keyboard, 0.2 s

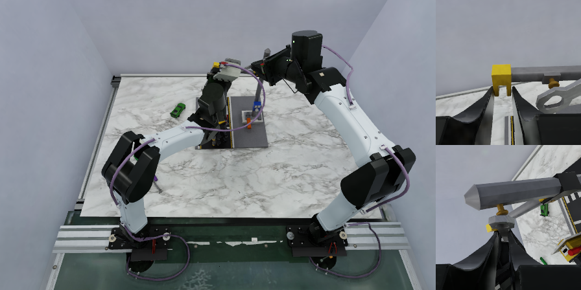R 121 502 573, -40 43 81, 38 88 -29, 9. L -10 547 596, 1 -15 99, 96 28 3, 18. Camera 840, 0 87 49, 100 0 0

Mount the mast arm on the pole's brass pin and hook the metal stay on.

R> w2 x9 L> x18
